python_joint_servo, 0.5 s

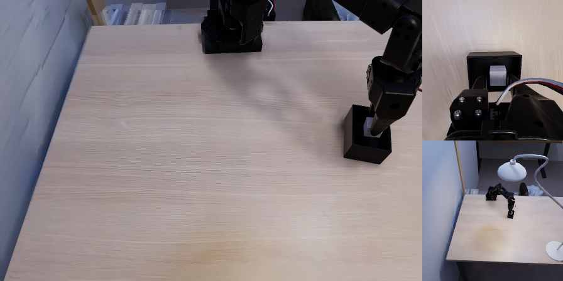R joints -39 36 -32 77 129, 209 175 50, 12 10 -99, 96 -27 9, 18. Camera 448 -44 408, -52 0 -86, 3 100 -2
arm.servo_j([-0.673, 0.620, -0.553, 1.347, 2.249])
arm.gripper.move(0.018)

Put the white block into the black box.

arm.servo_j([-0.677, 0.648, -0.445, 1.207, 2.242])
arm.gripper.move(0.000)
